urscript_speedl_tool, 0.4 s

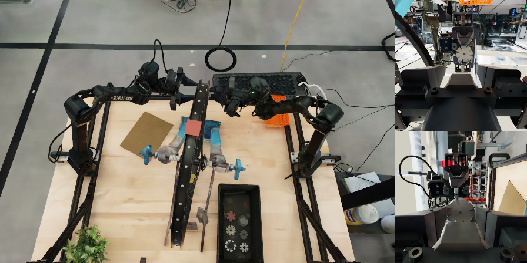R 58 821 553, -99 0 16, 0 100 0, 38. L -4 810 554, 99 0 -15, 15 0 99, 55. Camera 1033, 1 91 42, 100 -1 0

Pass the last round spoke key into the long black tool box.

speedl(in_tool([-0.190, 0.041, -0.183, -0.61, -0.35, -0.33]), a=5) # right
rq_move(255) # right
speedl(in_tool([-0.030, -0.053, -0.176, 0.00, 0.00, 0.00]), a=5) # left
rq_move(76) # left
